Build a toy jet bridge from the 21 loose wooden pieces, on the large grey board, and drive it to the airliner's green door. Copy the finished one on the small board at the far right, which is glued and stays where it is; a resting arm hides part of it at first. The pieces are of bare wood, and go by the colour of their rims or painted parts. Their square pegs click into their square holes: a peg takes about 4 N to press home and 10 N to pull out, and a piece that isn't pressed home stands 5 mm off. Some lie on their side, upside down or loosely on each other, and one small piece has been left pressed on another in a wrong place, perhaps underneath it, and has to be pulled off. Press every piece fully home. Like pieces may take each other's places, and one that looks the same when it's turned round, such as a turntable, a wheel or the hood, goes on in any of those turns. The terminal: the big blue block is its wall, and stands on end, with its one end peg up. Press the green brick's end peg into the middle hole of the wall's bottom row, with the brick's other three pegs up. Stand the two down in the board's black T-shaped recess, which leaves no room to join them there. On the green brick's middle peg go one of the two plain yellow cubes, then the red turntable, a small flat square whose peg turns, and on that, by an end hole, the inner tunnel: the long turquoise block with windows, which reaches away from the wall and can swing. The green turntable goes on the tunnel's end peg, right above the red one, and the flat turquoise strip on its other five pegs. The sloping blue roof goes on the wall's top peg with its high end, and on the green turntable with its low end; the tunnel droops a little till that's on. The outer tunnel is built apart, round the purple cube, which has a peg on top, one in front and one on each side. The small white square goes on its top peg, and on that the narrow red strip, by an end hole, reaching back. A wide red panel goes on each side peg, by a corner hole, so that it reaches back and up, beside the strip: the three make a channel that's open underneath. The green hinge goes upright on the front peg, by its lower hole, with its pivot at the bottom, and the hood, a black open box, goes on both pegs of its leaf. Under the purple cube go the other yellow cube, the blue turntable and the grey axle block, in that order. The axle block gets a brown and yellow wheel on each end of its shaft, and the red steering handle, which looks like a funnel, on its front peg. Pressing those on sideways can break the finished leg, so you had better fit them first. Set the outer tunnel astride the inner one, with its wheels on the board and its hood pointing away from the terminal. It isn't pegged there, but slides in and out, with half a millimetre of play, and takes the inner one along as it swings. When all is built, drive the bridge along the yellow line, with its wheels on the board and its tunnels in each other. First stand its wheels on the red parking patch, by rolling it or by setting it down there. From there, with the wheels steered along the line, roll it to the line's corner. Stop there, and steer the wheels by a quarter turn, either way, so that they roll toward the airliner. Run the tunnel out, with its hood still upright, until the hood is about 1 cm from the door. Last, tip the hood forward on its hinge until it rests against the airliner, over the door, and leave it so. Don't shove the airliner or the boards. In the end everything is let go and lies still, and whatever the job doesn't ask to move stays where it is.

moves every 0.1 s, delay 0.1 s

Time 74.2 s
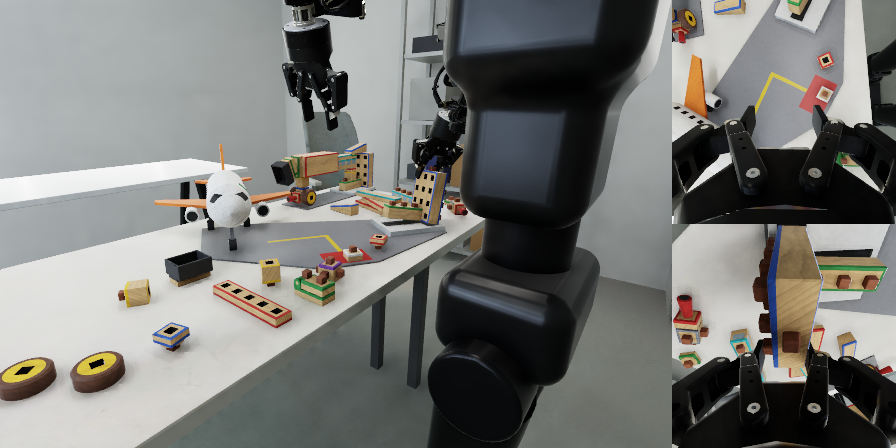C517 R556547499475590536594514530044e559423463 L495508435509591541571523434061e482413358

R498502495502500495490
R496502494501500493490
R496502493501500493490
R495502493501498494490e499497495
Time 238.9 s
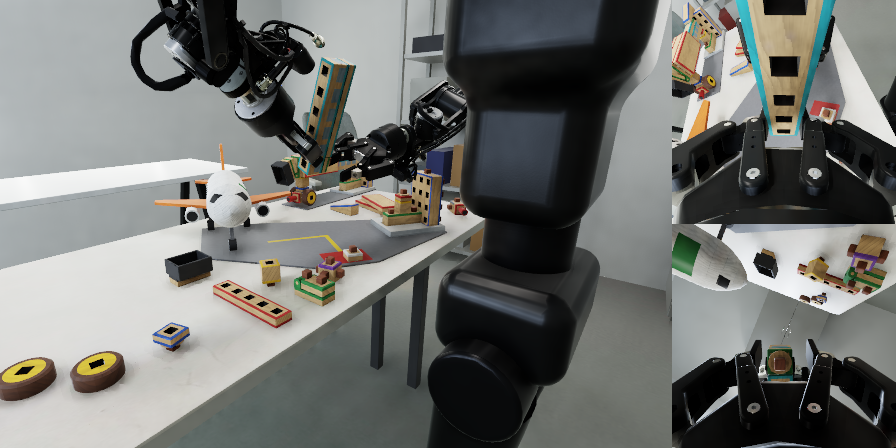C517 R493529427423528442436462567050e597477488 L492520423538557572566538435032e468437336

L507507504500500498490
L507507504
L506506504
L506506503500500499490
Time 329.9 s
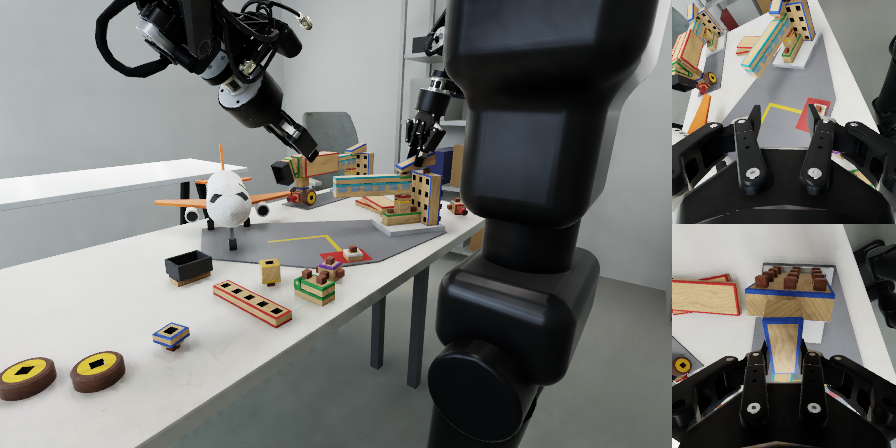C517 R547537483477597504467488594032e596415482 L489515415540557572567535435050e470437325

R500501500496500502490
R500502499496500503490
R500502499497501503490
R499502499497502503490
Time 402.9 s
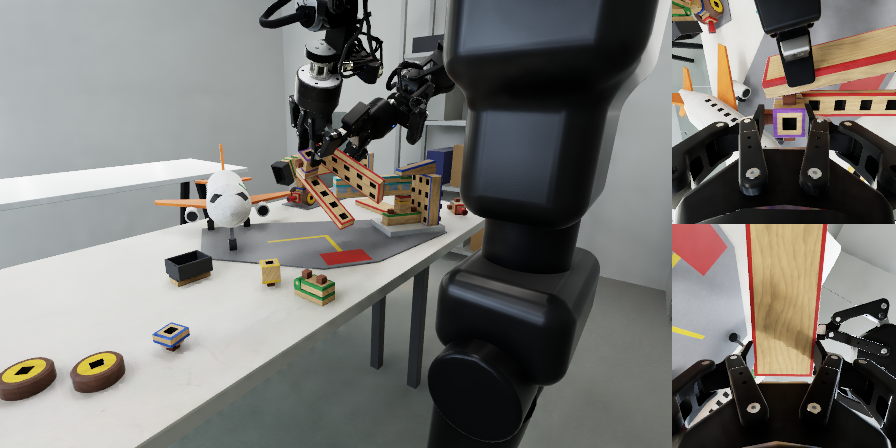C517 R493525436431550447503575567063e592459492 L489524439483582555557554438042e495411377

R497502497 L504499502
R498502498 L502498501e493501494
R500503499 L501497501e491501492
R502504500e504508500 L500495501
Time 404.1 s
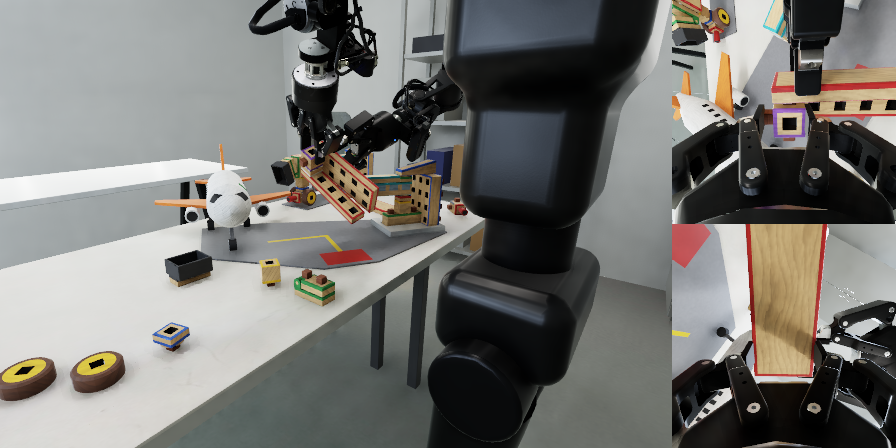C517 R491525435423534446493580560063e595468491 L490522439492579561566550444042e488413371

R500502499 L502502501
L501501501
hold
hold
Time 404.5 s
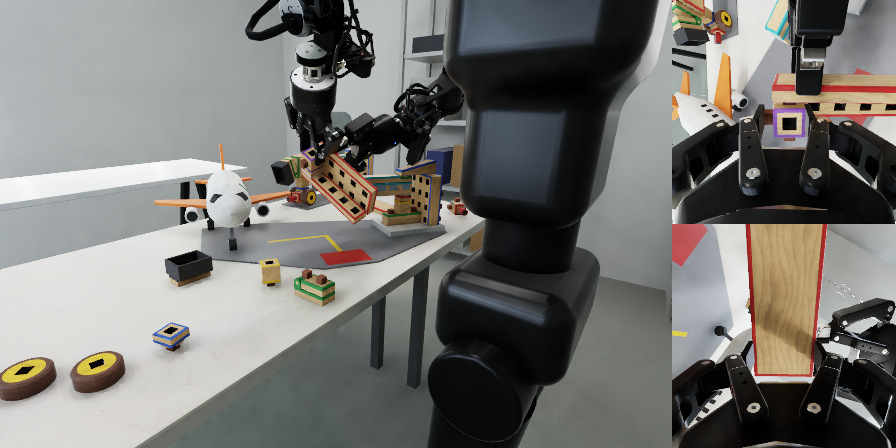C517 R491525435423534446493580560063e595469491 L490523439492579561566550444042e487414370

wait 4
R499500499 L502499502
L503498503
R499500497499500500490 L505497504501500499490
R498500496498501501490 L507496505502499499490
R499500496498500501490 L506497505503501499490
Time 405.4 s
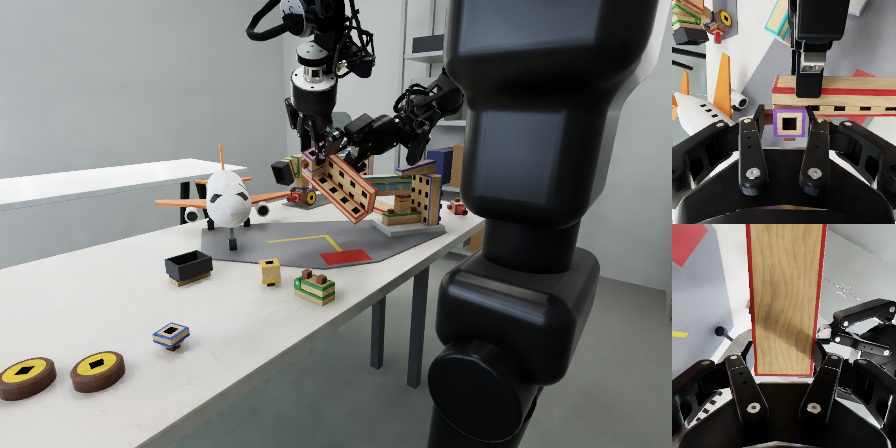C517 R490526434422533447493580559063e595470491 L491523440491579561567550445042e487414371

R500500496498498500490 L507497505503504499490
R500499497500497499490 L506497504501504499490
R499498498503497499490 L504497503499503500490
R499498498503500500490 L503496504499500500490
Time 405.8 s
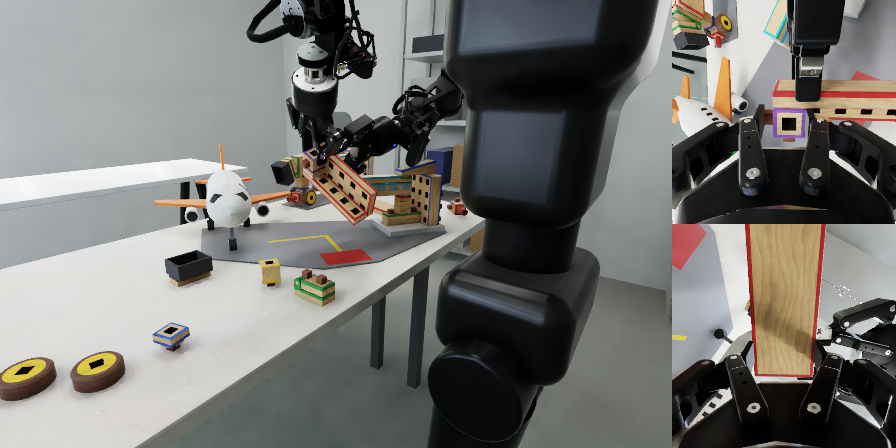C517 R490526434424534445493580560063e595470490 L491522440493579562565550443042e487414371

R500499498 L505497503499499499490
R501499497 L506498503
R501499498498500501490 L506498504503501499490
R501499498 L506498504503501499490
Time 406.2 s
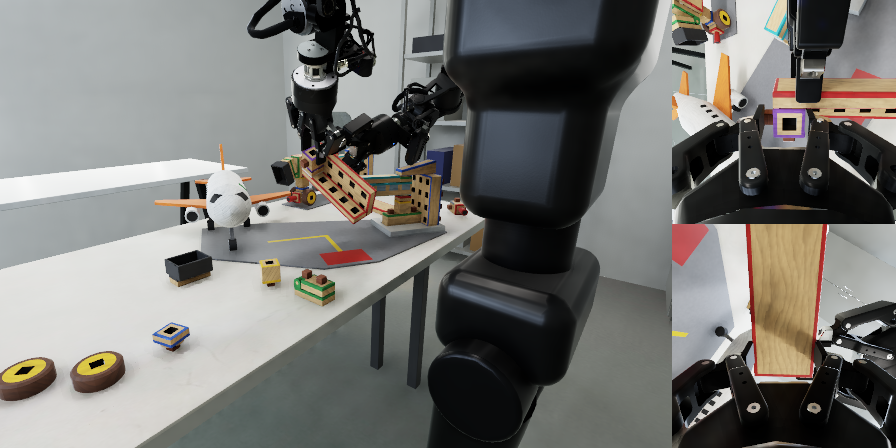C517 R490526434423534446493580560063e595469491 L491523440492579561566550444042e488414371

R501499497 L506498503
R500499498 L505497503
R500498498 L504497503
R500498498 L504497503
R500498498 L504497503
R500499498 L505497503
R500499498 L505497503
R500499498 L504497503
R500499498 L504497503
R500499498 L504497503
R500499498 L505497503
R500499498 L505497503
R500499499 L502499502
R500499501 L500500500500500500490
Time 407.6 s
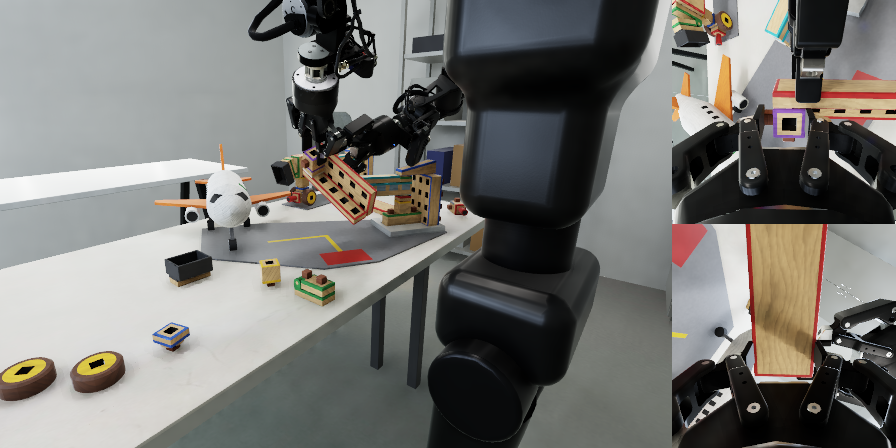C517 R490526434423534446493580560063e595470490 L491523440492579561566550444042e487414371

R500499502500500500490 L498501498
R500499502 L497501497499499500490
L498501498
L498501498
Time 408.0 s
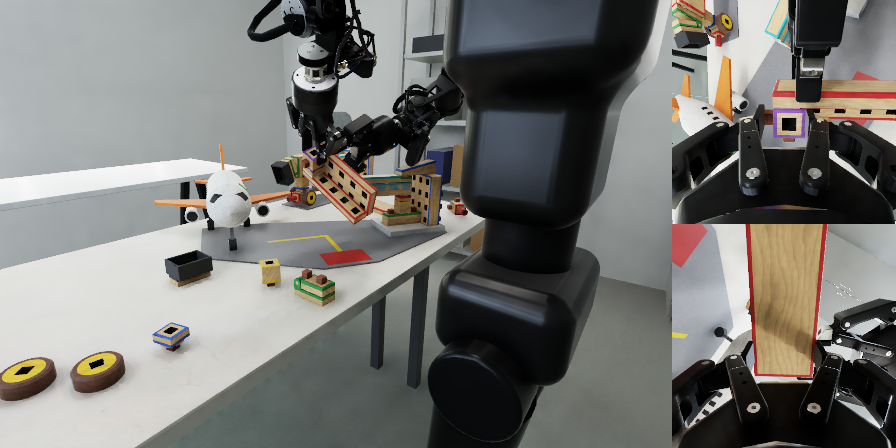C517 R491526434423534446493580560063e595470490 L491523440492579561566550444042e487414371

L497501498
L497501498
L498501498
L498501498
L498501498
L498501498
L498501498
L498501498
L498501498
L498501498
L498501498
R500500500 L499501499
R500500499 L501500500
R500500499500500500520
R500500499500500500520
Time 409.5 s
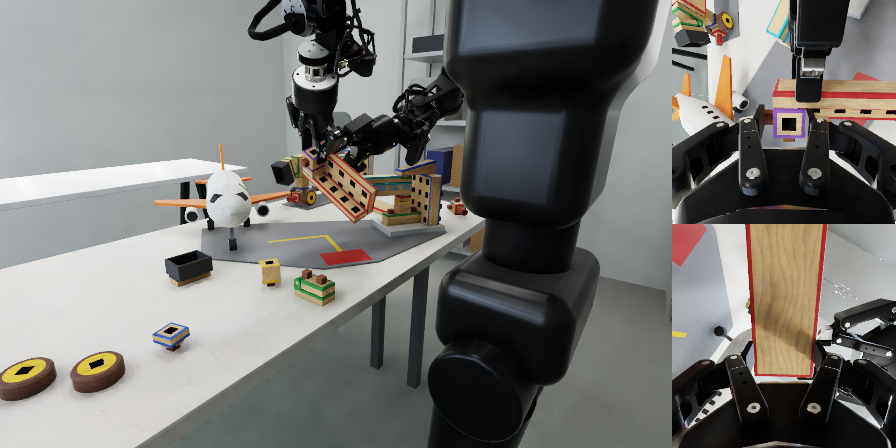C517 R490526435423533446493580560064e596469491 L491522440492579561567550445042e487414371

R509496510501501499522
R518491521502502498509 L502500501
R516492521502502498500 L502500501
R506496524505505496500
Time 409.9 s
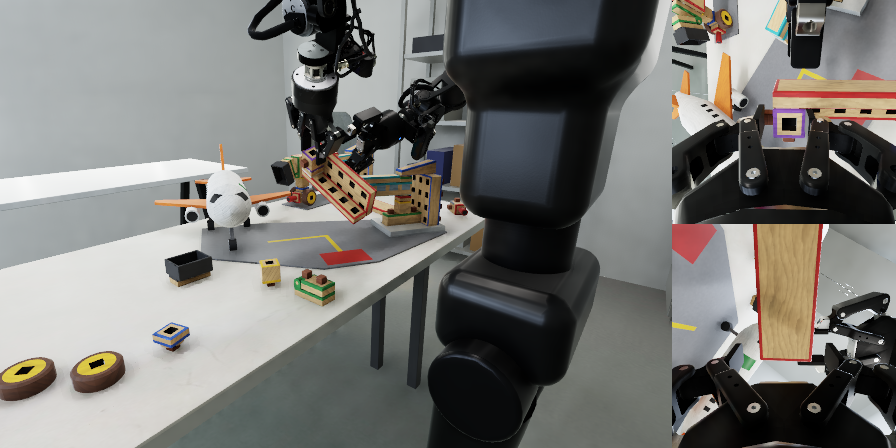C517 R495523441422536449496579561086e600465492 L491523440491579561567550445042e488414371

R499498530507507493500
R497497531507507493500
R498500532508507494500
R499504533508508493500
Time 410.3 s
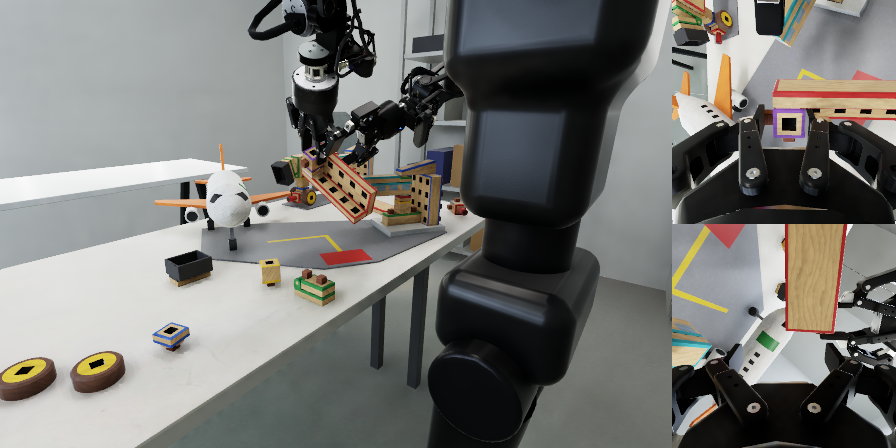C517 R495524454421548461510572568086e603459493 L491523440492579561567550445042e488414371

R499505532507508493500
R500506532507507494500
R502509534507508493500e503501500
R503511534507508493500e503503500
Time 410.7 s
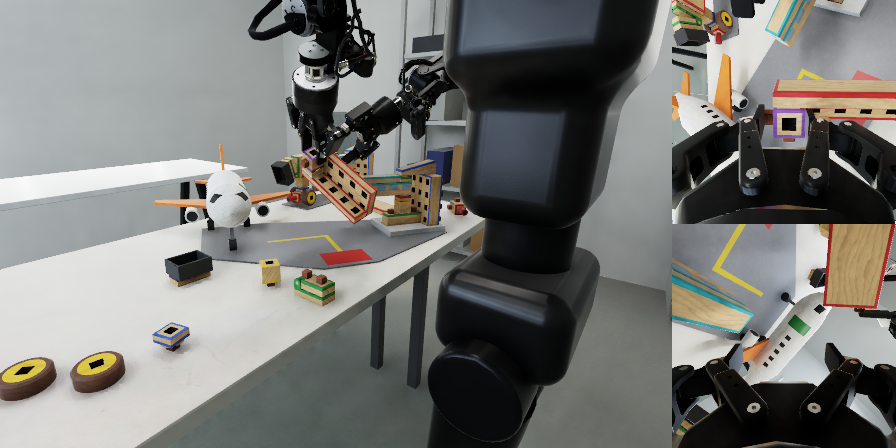C517 R495527469423559476526563573086e603456494 L491522440492579561567550445042e488414371

R503511533506508493500
R505513534506508492500
R505512534507508493500
R503509518504505496500
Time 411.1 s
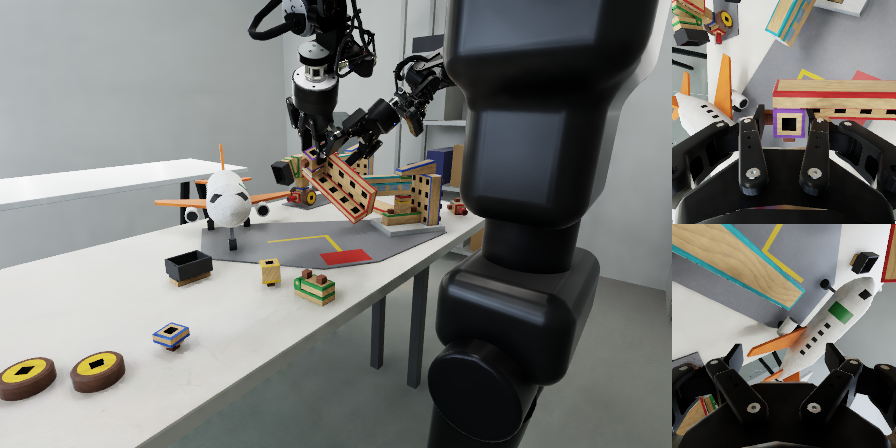C517 R497532485428568491541553574086e604457494 L491522440492579561567550445042e488414371

R504509517503505495500
R506512525505506493500e498508499
R507513533506508493500e498509499
R504509517503505496500
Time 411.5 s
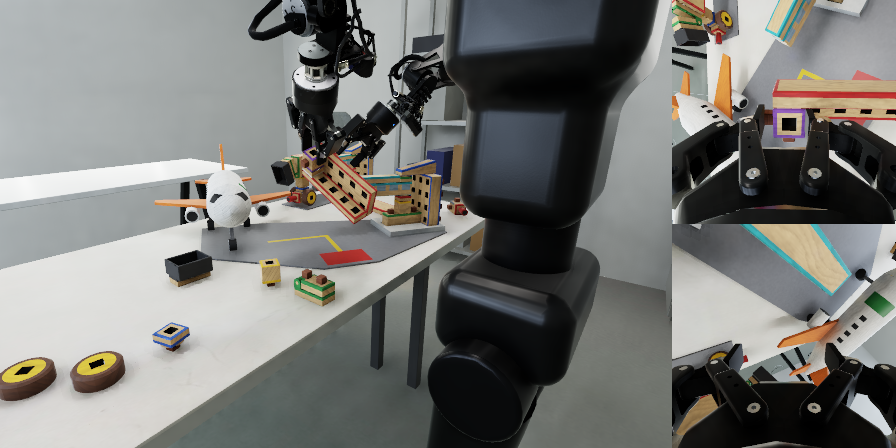C517 R500536496433574502552544573086e603457494 L491523440492579561567550445042e488414371

R506509517503504495500
R508511525505506493500
R510512532506508492500
R506508516503505495500e497507499
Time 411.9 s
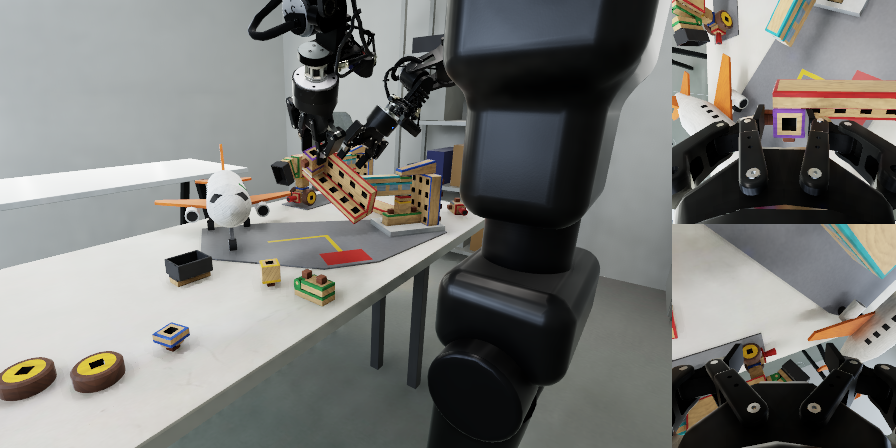C517 R504540507440579513562535570086e602458494 L491523440492579561567550445042e488414371

R507509517503505495500e497508499
R510513523504507494500
R513515530505508493500
R508510516503504495500
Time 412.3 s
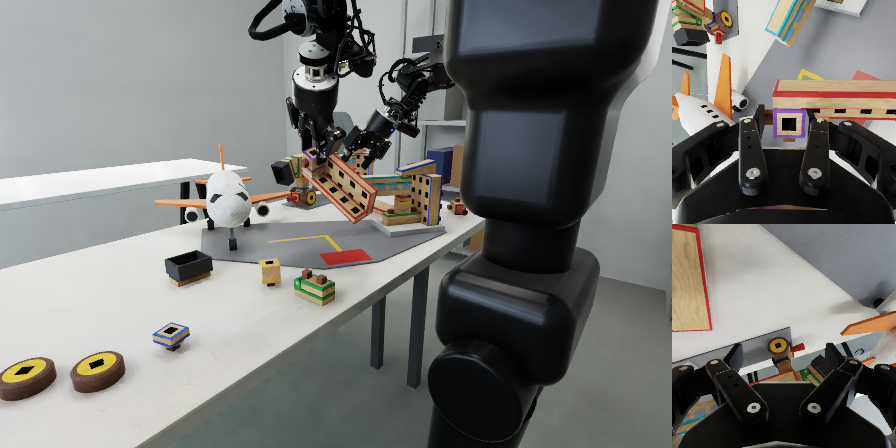C517 R508544519448582524571526565086e600460493 L491523440492579561567550445042e488414371

R509511516503505495500
R512515522504507493500
R515518528505508492500
R509513515503505495500
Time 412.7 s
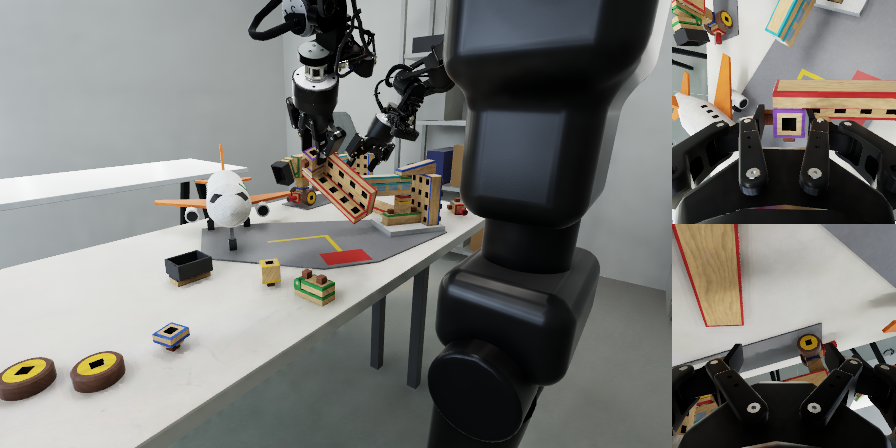C517 R514549529458585533579516559086e596462492 L491523440492579561567550445042e488414371

R510515514503505495500
R513520518503506493500
R515522520503506493500
R510517514502504495500
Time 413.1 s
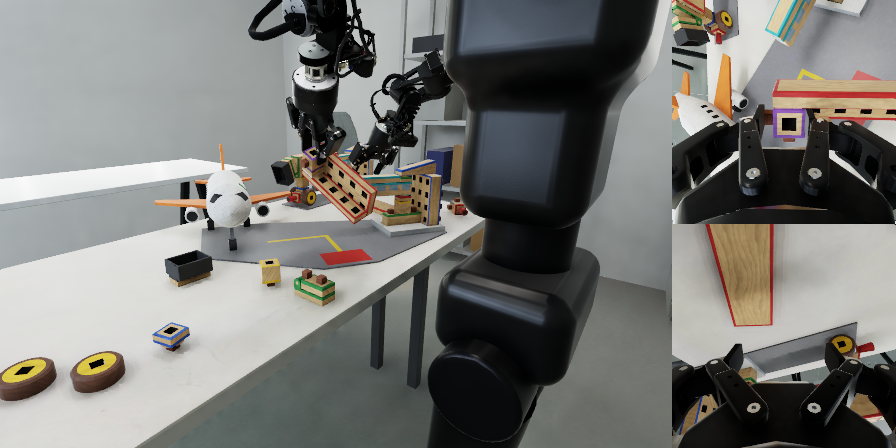C517 R519555537468586540585508552086e593465491 L491523440492579561567550445042e488414371

R507516509502503496500
R505516505501502497500
R504516503501502497500
R504513502501502497500
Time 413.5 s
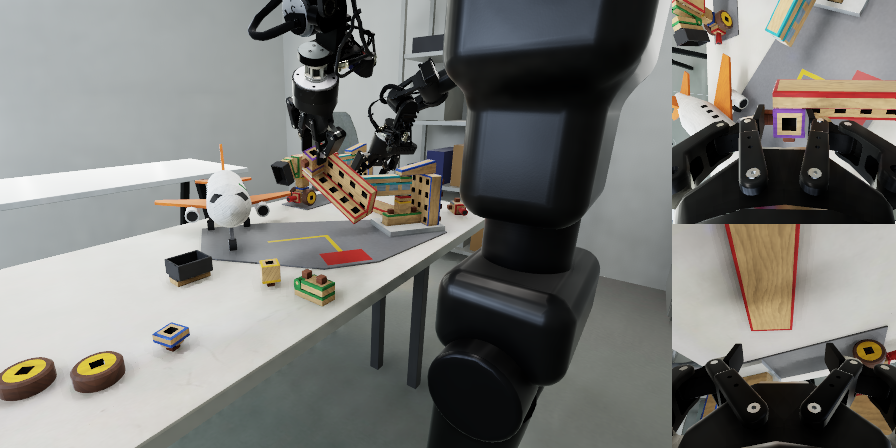C517 R522560541472586543587504549086e590467490 L491523440492579561567550445042e488414371

R502511500
R503509501
R503509501500500498500
R503509501501501498500
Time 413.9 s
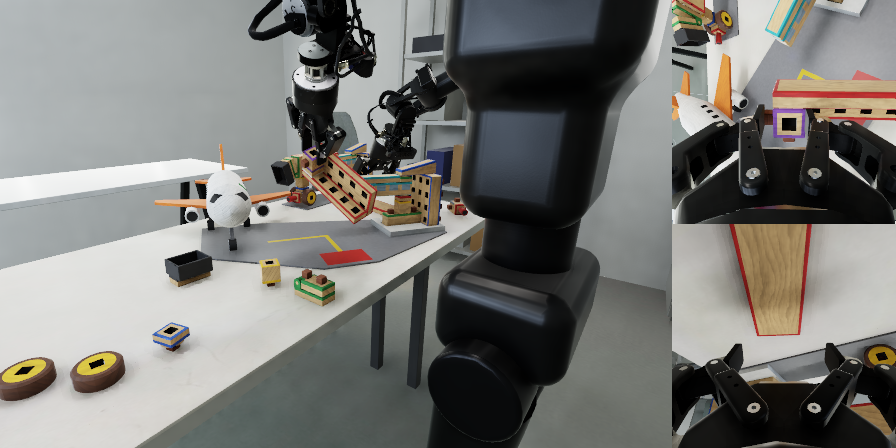C517 R523563542474586544588502547086e588469489 L491523440492579561567550445042e488414371

R501509500
R501508499500500498500
R500505498
R499503497
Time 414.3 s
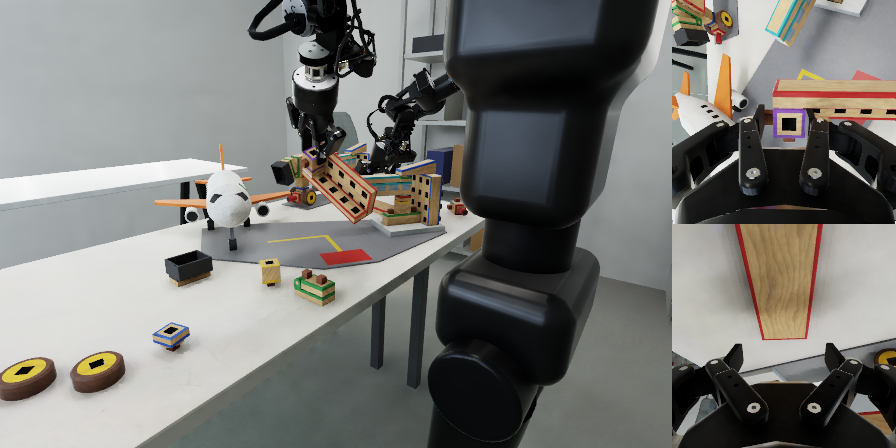C517 R524565543476586544589501546086e587471488 L491523440492579561567550445042e488414371

R499502497
R499502497
R499502498
hold
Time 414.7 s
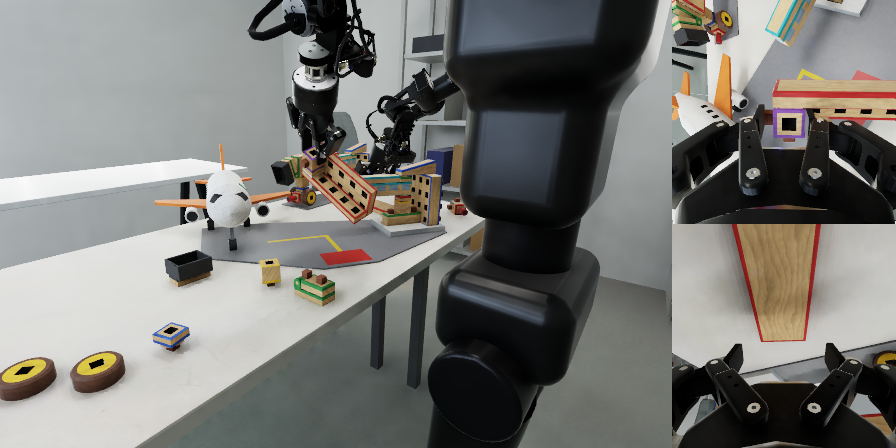C517 R523565542476586544588501547086e586471488 L491523440492579561567550445042e488414371

hold
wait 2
R500508502
R499515503
R500516502
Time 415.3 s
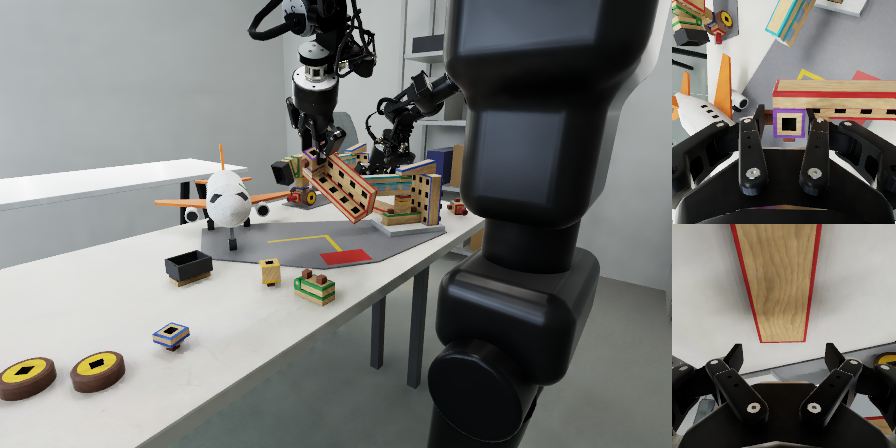C517 R523568544476586544588500547086e584473486 L491523440492579561567550445042e488414371

R499513501
R499511502
R499510501
R499509501
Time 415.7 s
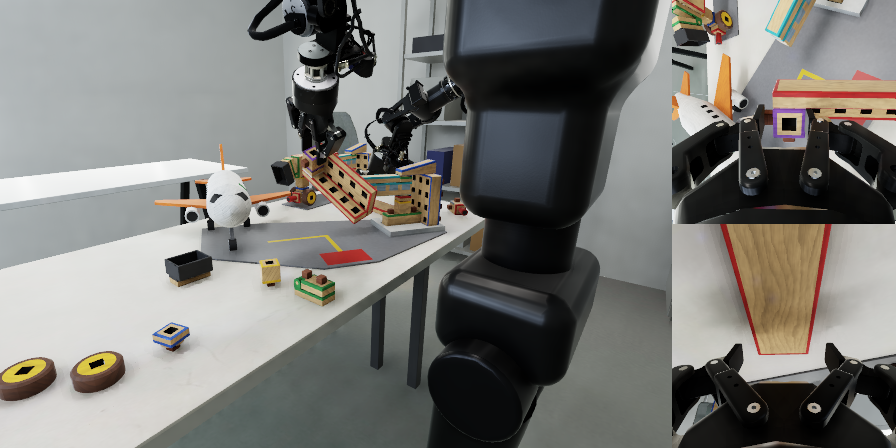C517 R523572544476586544588500547086e581476483 L491523440492579561567550445042e488414371

R500506500
R500506500
R499507502
R499508501
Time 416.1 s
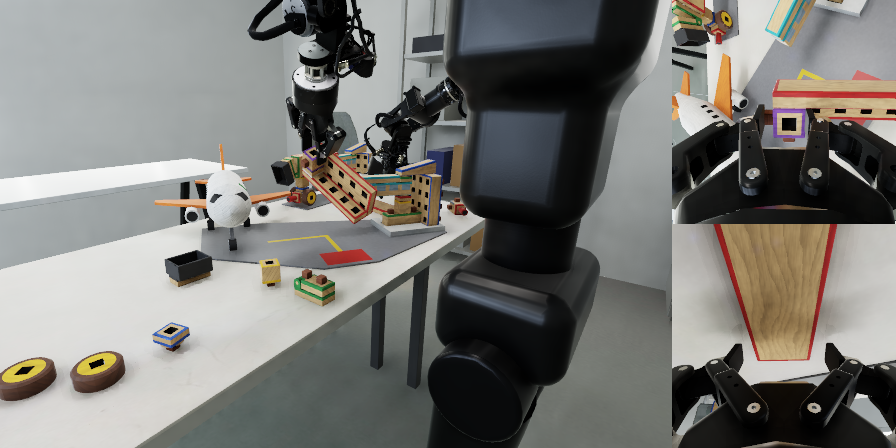C517 R523575545476586544588500547086e578479481 L491523440492579561567550445042e488414371

R499505500
R500502499500500500460
R500501500500500500460
R501500501500501500460
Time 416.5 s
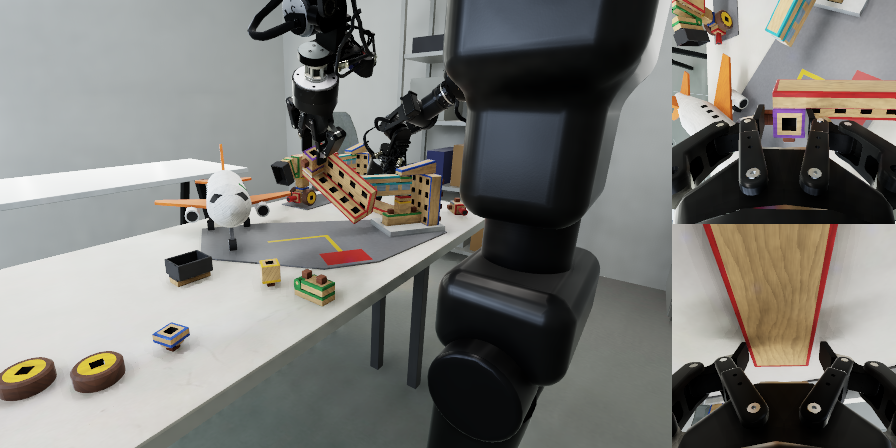C517 R522576545476586544588500547064e575480478 L491523440492579561567550445042e488414371

R501500501500501500460
R500500499500500501460
R500500499500500501460
R502500501
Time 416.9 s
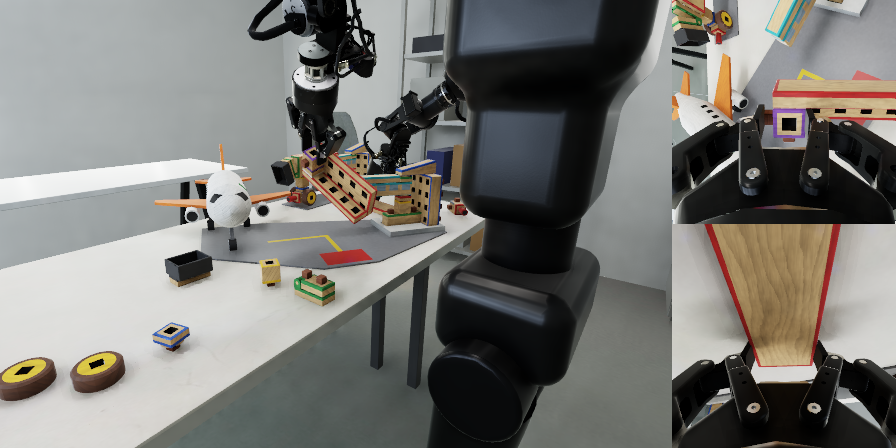C517 R522576545476586544588501547064e576480478 L491523440492579561567550445042e488414371

hold
hold
hold
hold
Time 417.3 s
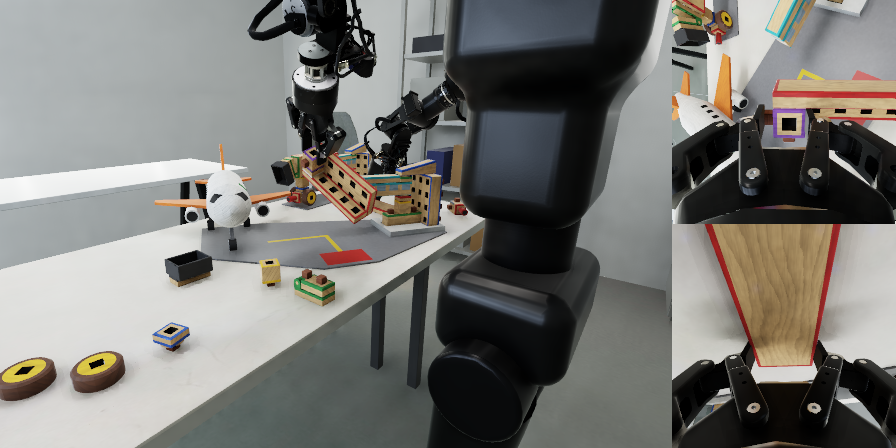C517 R523576545476586545588500547064e576480479 L491523440492579561567550445042e488414371

hold
hold
hold
L502500501501495494490
L503501502503489488490
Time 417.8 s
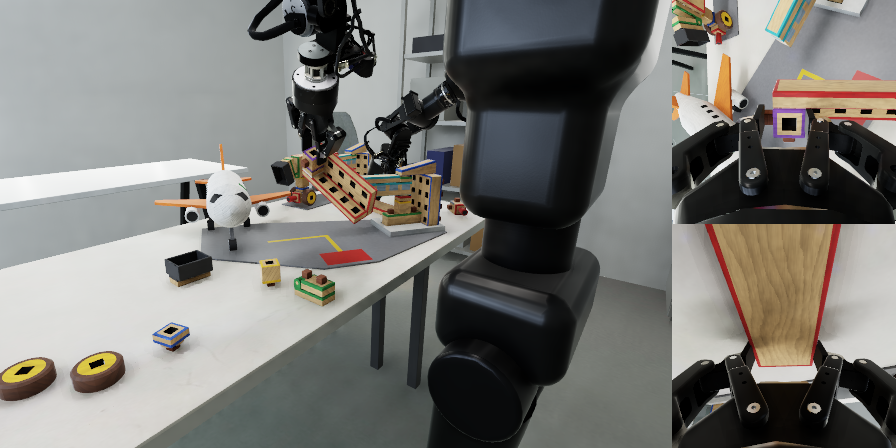C517 R522576545476586544588501547064e576480479 L492523440493579561569548446042e487415370

L501500503503487486490
L500500502503486486490
L501499503503486486490
L501500503503486486490
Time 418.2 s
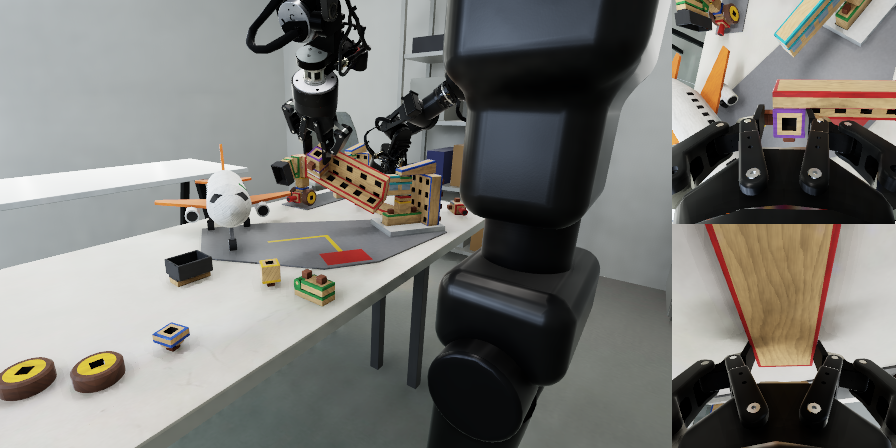C517 R522576545476586544588501547064e577479480 L493522441497578563587534463042e483417367

R499485499501499500490 L500500503503487487490
R498470499501497500490 L499500502502488489490
R497468502502497500490 L499500501501491492490
R493473498506492500490 L500499502502490490490
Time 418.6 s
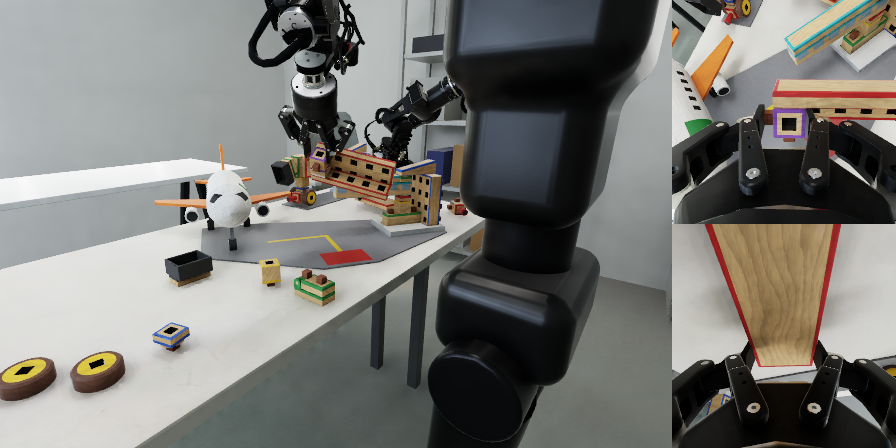C517 R522568545476586545587499549064e583474485 L493522443498577564596520478042e479421365

R487475489508486501490 L499499503502487487490
R486476487510483501490 L499500502502486486490
R487478487510483500490 L499500502502486487490
R487480485510482500490 L499500501502486486490
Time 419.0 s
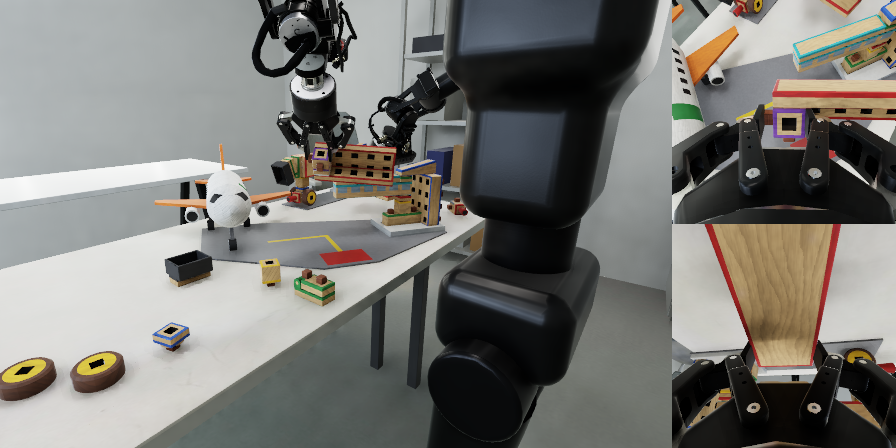C517 R516559539464580549575493566064e589467490 L493522444500575566600502497042e476424362

R486480485510482501490 L498499501501486486490
R487482484509483501490 L498500501501486486490
R486482483509483500490 L497499502501486487490
R486482482509482500490 L497500501501485487490
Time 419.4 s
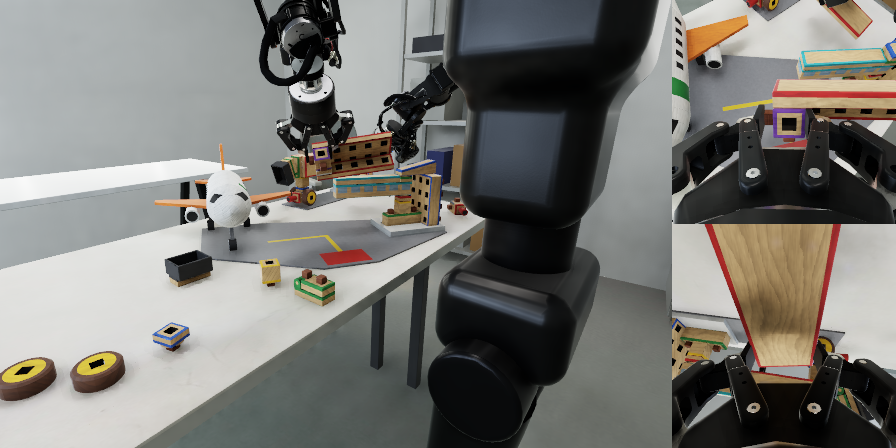C517 R510552533451573549556483581064e593463492 L492521445502575567597482517042e473427359

R486483481509482501490 L497499501501485487490
R488485481509483501490 L498500500500486486490
R488485480509483501490 L498500500500486486490e493512489
R488485479509482501490 L496500501500486487490e493512489
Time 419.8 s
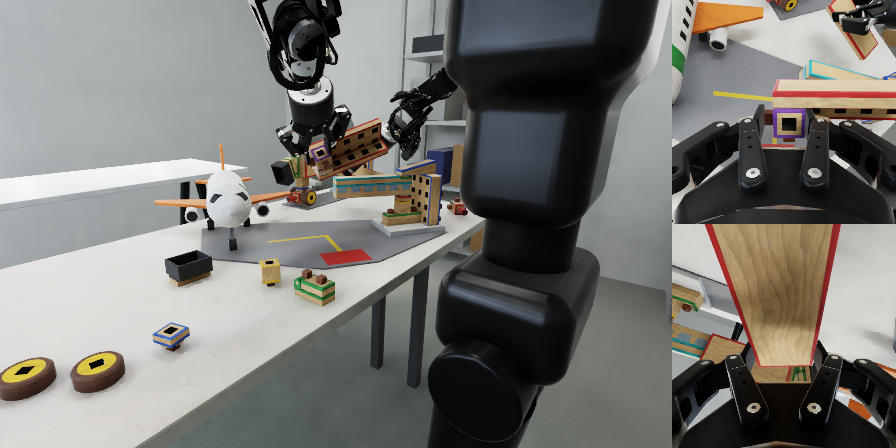C517 R504545524439566544535473590064e595459493 L490521445502574567586464536042e471431356

R489486478509482501490 L496501500500486486490
R490487478509483500490 L496501499500486486490
R490487477509483500490 L496501499500485487490
R490487476509482501490 L496500500500485487490
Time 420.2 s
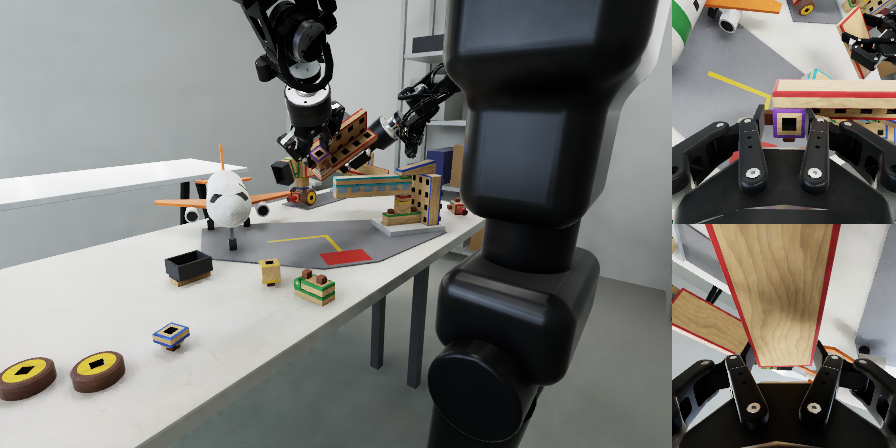C517 R499539515428560535512461591064e596456493 L488522445503574567568450553042e469435353

R491489476509482501490 L497501499499486486490
R492490476509483500490 L496501499499486486490
R492489476509483500490 L495500499499486487490
R493489475509482500490 L496500499499486487490
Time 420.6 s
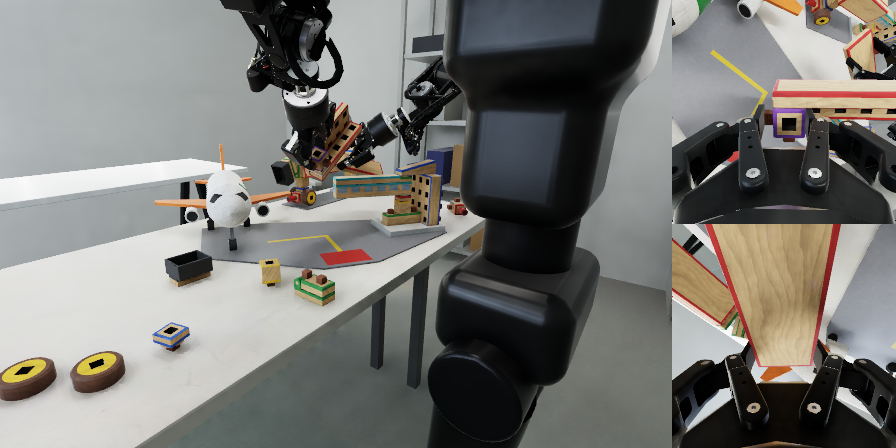C517 R495535504420556523489450586064e596453493 L487523444504575566545439566042e468438350

R494490476509483500490 L496501499499486486490
R495490475509483500490 L495501498499486486490
R495490475509483500490 L495501498499486487490
R496491475510483500490 L495501498499486487490
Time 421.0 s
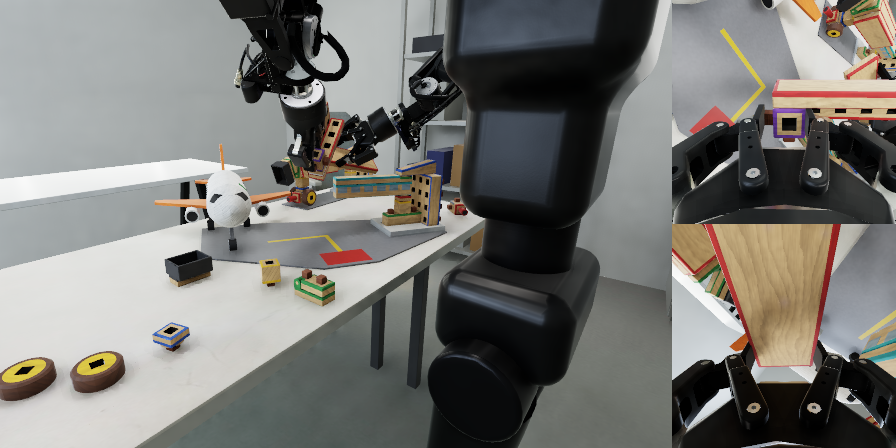C517 R492531493416554509469439573064e596449493 L485524443506575566518435573042e467441348

R497491475510483500490 L496501498499487486490
R497492474510483500490 L495501498499486486490
R497492475510483500490 L495501498498486486490
R498494474511483500490 L496501498498487486490
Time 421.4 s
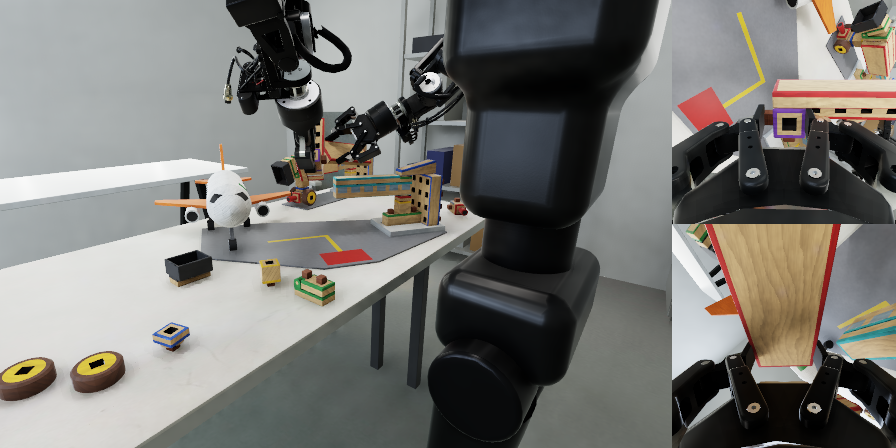C517 R491527483415553496454430555064e594446493 L484525442509576565490436576042e467443345

R499494474511483500490 L495500498499487486490
R500495474511483500490 L495501497499487486490
R500494475511484500490 L495501497498486486490
R501495475512484500490 L499499498498488488490
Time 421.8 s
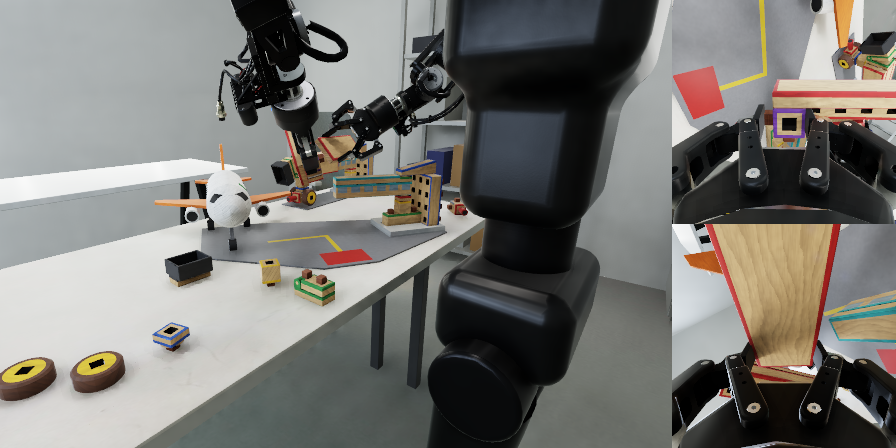C517 R491525471418555484443423528064e592441492 L483526440513576564461444573042e466446343

R501495476512484500490 L503497500499491491490
R501497477512484500490 L503497500500496495490
R501497477512484501490
R502498478513484501490e494494497
